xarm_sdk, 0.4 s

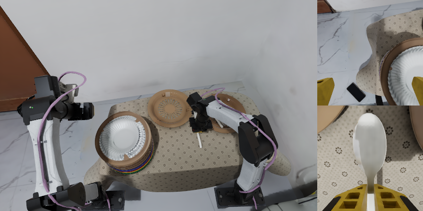R 304 -158 59, 0 1 -100, 5 -100 -1, 8. L 278 362 317, 50 2 -87, 2 -100 -1, 94. Camera -118 43 943, 55 0 -83, -3 -100 -1
right.set_servo_cartesian([303.8, -157.7, 59.3, -179.7, 0.2, 2.9])
right.set_gripper_position(71)
left.set_servo_cartesian([278.3, 361.6, 317.4, -179.5, -30.0, 1.1])
left.set_gripper_position(850)

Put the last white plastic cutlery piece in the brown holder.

right.set_servo_cartesian([346.0, -215.5, 60.4, -180.0, -0.1, 11.1])
right.set_gripper_position(0)
left.set_servo_cartesian([278.2, 361.6, 317.5, -179.5, -30.0, 1.1])
